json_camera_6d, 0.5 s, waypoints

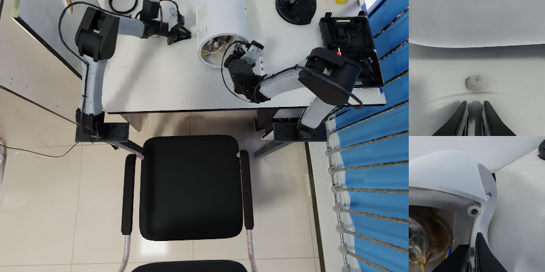R 127 -338 847, -3 -92 39, 87 17 46, 7. L -73 -452 988, 91 2 41, 8 97 -21, 16. Camera 879, 0 -22 -98
{"right": {"position": [0.127, -0.338, 0.847], "rotation": [0.495, -0.353, -0.794, 0.869, 0.174, 0.464], "gripper": 0.007}, "left": {"position": [-0.073, -0.452, 0.988], "rotation": [0.400, -0.224, -0.889, 0.076, 0.974, -0.211], "gripper": 0.016}}

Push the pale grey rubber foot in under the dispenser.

{"right": {"position": [0.127, -0.338, 0.847], "rotation": [0.496, -0.353, -0.794, 0.868, 0.174, 0.465], "gripper": 0.000}, "left": {"position": [-0.041, -0.450, 0.989], "rotation": [0.394, -0.225, -0.891, 0.091, 0.974, -0.206], "gripper": 0.015}}
